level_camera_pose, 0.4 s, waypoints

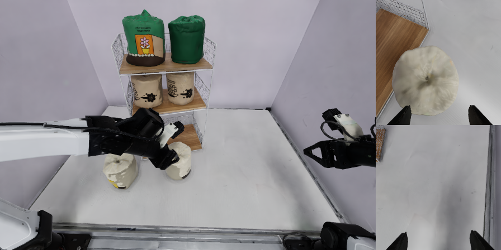R 389 340 285, -14 72 68, 98 0 20, 66. L -54 422 331, 49 77 41, 64 0 -77, 63. Camera 590, 1 66 76, 100 -2 0
R597585321486572568598500520066 L487605333549577541564500423063

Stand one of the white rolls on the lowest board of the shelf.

L487606332549577540563499423063
